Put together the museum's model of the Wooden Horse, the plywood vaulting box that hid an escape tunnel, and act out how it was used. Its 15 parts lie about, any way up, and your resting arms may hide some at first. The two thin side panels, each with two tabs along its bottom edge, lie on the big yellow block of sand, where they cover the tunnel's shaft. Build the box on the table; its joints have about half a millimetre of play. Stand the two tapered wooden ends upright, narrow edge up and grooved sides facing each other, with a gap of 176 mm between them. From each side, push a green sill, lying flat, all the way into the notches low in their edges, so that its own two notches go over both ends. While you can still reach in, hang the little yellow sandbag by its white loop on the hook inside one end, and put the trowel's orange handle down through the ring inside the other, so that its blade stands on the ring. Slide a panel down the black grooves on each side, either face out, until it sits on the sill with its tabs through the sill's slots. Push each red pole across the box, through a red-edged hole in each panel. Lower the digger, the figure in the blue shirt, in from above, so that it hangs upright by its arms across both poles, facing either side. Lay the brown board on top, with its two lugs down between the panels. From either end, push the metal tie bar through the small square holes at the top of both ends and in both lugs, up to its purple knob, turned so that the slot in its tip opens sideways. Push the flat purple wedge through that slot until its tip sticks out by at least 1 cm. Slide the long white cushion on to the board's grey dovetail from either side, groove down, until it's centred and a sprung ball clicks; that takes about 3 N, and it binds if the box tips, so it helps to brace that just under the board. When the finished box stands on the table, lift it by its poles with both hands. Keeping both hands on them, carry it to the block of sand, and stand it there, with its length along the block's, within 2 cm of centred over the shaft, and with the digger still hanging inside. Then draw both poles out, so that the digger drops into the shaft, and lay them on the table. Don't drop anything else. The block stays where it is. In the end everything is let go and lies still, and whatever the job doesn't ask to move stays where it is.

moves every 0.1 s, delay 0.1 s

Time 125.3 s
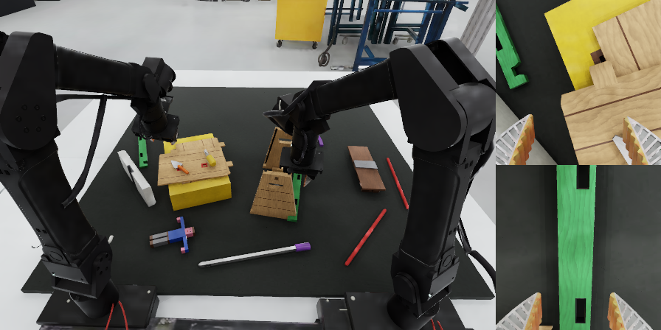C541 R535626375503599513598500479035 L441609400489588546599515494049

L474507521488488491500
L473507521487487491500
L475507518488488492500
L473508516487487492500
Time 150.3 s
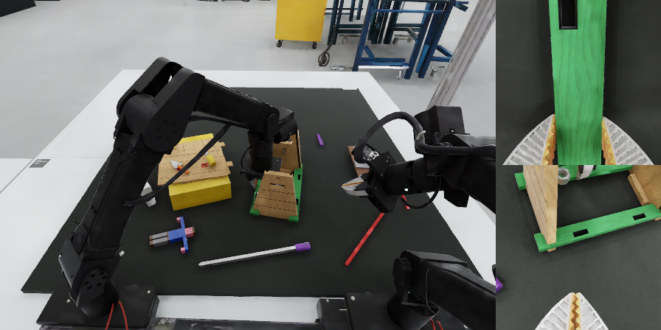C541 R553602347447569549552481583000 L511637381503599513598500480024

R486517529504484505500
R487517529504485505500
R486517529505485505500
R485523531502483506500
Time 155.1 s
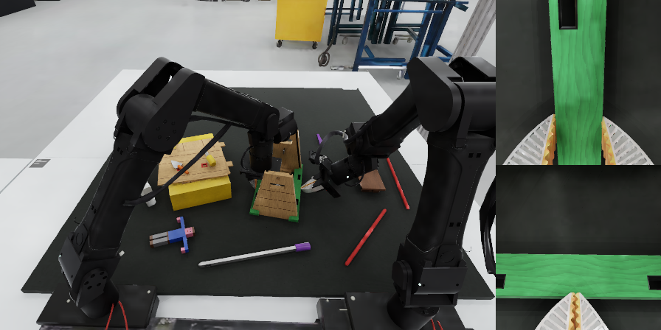C541 R541636378429569515520499598000 L511637382503599513598500480024

R502505498497503498500
R502506497497503498500
R502506497497503498500
R502506497497502498500
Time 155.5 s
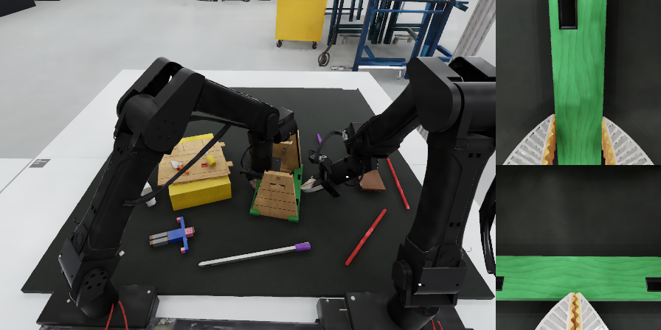C541 R541635379429569515520499598000 L511637382503599513598500480024

R502506496497502498500
R502505496497501498500
R502504496
R501503496
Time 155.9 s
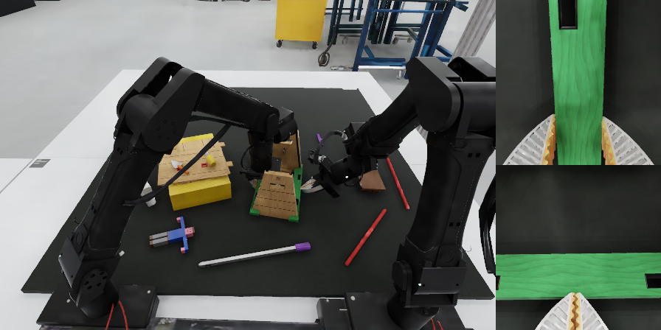C541 R541636379430570516522500598000 L511637382503599513598500480024

R501502497
R500502497
R500501497
R500501498
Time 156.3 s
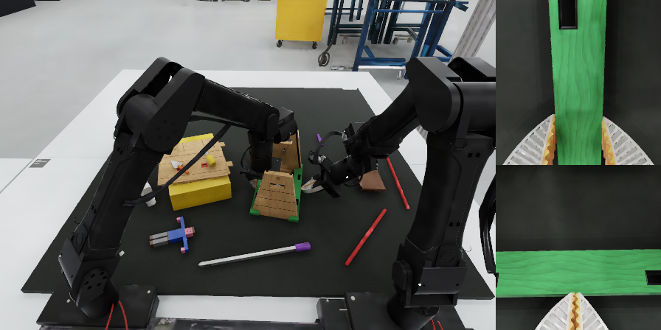C541 R541637378431571516522500598000 L511637382503599513598500480024

hold
R499500499 L501500500
R498500500 L502500499
R498499500 L504500499
R497499501 L505500499
R498499501 L506499499
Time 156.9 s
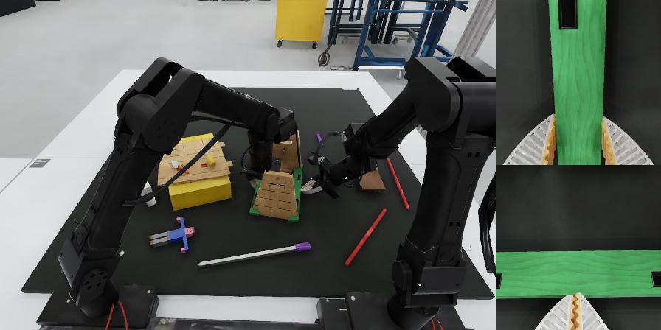C541 R541637378431571515522500598000 L511637381503599513598500480024

R498499501 L507499499
R498499501 L506499499
R498499501 L506499499
R498499501 L506500499
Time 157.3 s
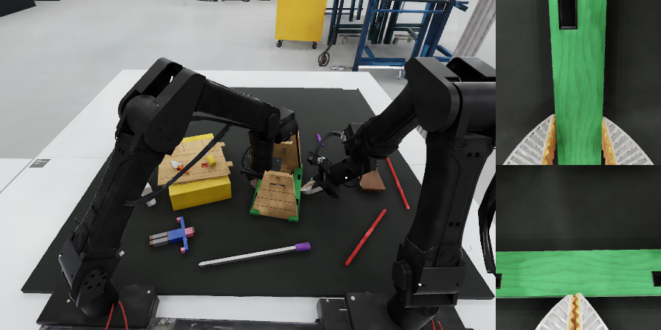C541 R541637378431571515522501598000 L511637382502599513598500480024

R498499501 L506499499
R498499501 L506500499
R498499501 L505499500
R498499501 L504499500
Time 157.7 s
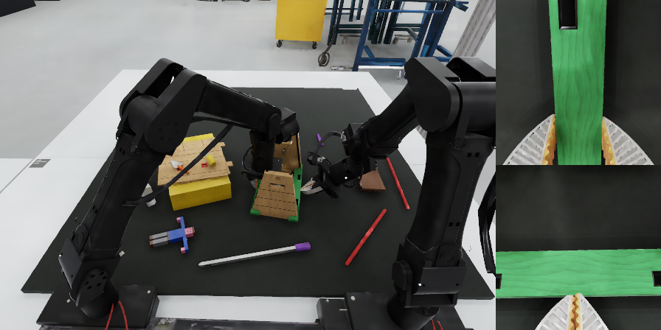C541 R541637378431571515522501597000 L511637381501599513598501480024

R498499501 L504499500
R498499501 L504499500
R498499501 L504499500
R498499501 L504499500
L504499500
L504499500
L504500500
L504499501
L503499500
L503500500
L503500500
L503500500
L503500500
L503500500
L502500500
L502500500
L503500500
L502500500
R502499500 L499500501500500500514
R505500499500501500500 L497500501500500500512
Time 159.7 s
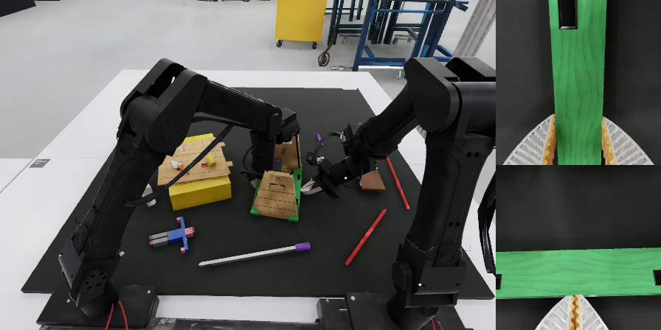C541 R541637378431571515522501597000 L511637381501599513598502481024

R505500499 L496500501500500501511
R507500500 L490501503
R507500499 L490501503
R507500500 L490501503
R507500500 L490501503
R507500500 L490501503
R507500500 L490501503
R507500500 L491501503
R506500500 L492501502
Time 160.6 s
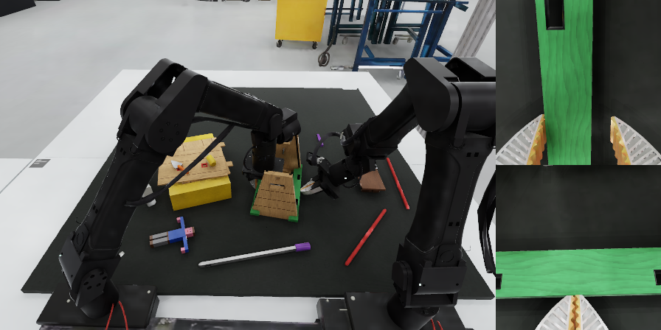C541 R541637378431571514522501598000 L512637381502599513598500481035

R505500499 L493501501
R505500499 L493501501
R504501499 L493501501
R503501499 L493501500
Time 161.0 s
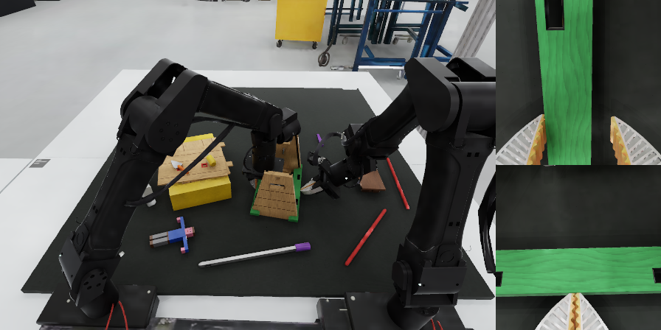C541 R541637378431571515522501598000 L512636381502599513598500480035

L494501500
L495501499
L496500499
L497500499
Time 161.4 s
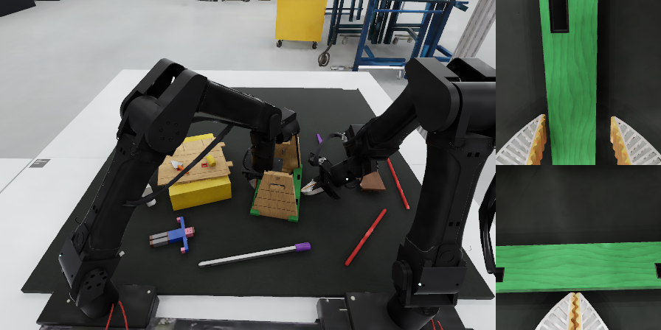C541 R541637377431571515522502597000 L512637381502599513598500480035

L498499500
L498499500
L499498500
hold
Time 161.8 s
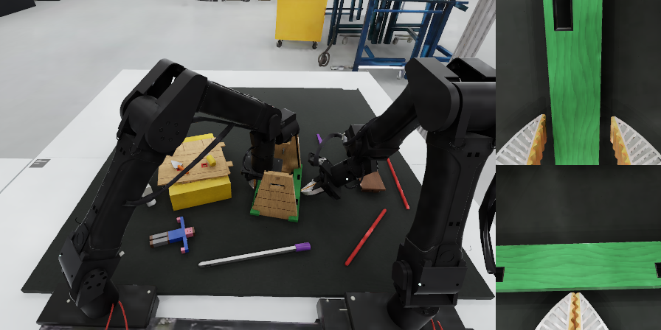C541 R541637377431571515522502597000 L511637381502599513598501480035

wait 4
L499499499
hold
L499497498
L499495498
L500495498
L501494498
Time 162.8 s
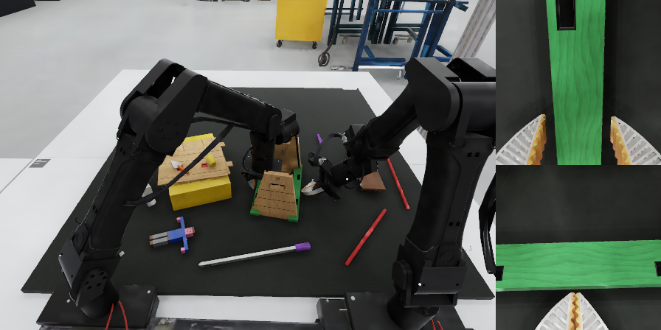C541 R541638377431571515522501597000 L511637381501599513598502480035

L501494499
L502494499
L502494500
L502493500
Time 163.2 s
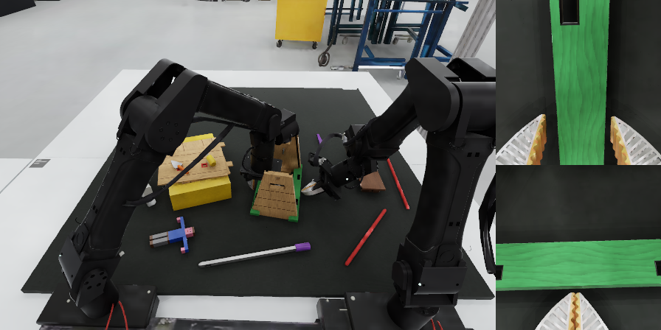C541 R542638378431571515522501597000 L511637381500599512598502480035

L503494500
L503494500
L502494501
L502494502
L501495502
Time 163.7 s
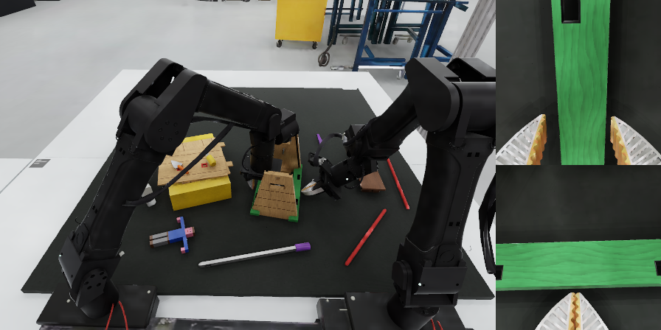C541 R542638378431571515522501597000 L511636381500599512598502480035

L501498501
hold
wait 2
R505496497499500500500 L499493498499499500500
R509493494498499500500 L498486496
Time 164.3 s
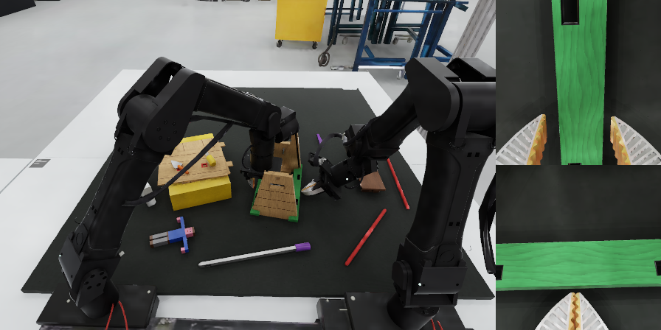C541 R542638378431571515523501597000 L511636381501599513598502480035

R512487494 L498477496
R511483493 L501470497
R507483497500498500500 L502472499
R504483501 L502479499
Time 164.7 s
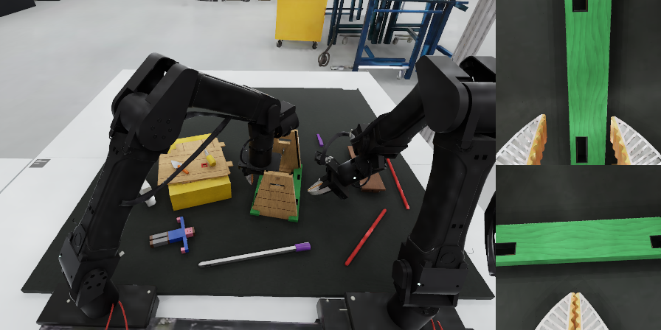C541 R546635376432572514524503597000 L510630380500599512598502480035

R501487505 L496480500499500501500
R500490506 L492478502498500501500
R500493506501500501500 L488467505
R500494504500500501500 L485459506
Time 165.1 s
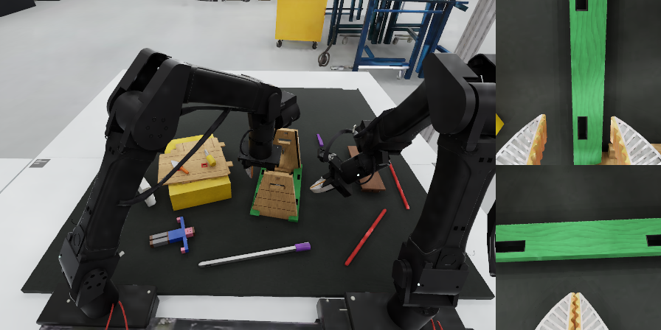C541 R547633375432572514523503597000 L509624380500599512598503480035

R500494504 L487466505499500500500
R493479504498504501540 L482460499
R485464505497507500540 L477455492499501502500
R477444507497510499530 L471443487500502502500
